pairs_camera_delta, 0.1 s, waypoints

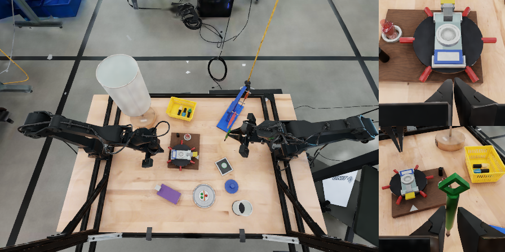R 179 34 771, -78 -2 62, 33 -86 39, 9. L -133 120 858, 65 34 68, -3 91 -42, 0. Camera 932, -1 -41 -91

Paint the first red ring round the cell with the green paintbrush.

R: position x=+12 y=-3 z=+2 rotation rx=+0.0 ry=-0.9 rz=-2.2 grip=-9 | L: position x=+0 y=+0 z=+0 rotation rx=+0.4 ry=-0.4 rz=-0.3
